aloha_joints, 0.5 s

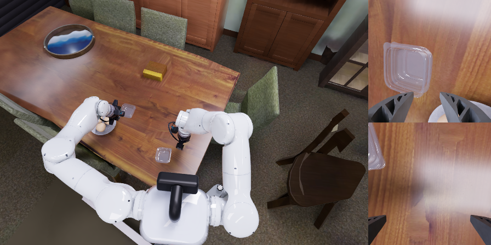R joints 33 -97 -61 -91 117 31 15, 423 13 93, 9 8 -99, 96 -29 7, 83. L joints -15 -25 38 -74 -13 -3 -43, 560 421 122, 43 -8 -90, -89 12 -44, 26. Camera -101 -21 1208, 51 3 -86, 8 -100 1
[-0.267, -0.444, 0.669, -1.290, -0.232, -0.044, -0.756, 0.32, 0.580, -1.685, -1.069, -1.588, 2.040, 0.534, 0.259, 1.00]

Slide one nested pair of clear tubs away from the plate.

[-0.229, -0.479, 0.666, -1.223, -0.214, -0.103, -0.694, 0.32, 0.580, -1.685, -1.069, -1.588, 2.040, 0.534, 0.259, 1.00]
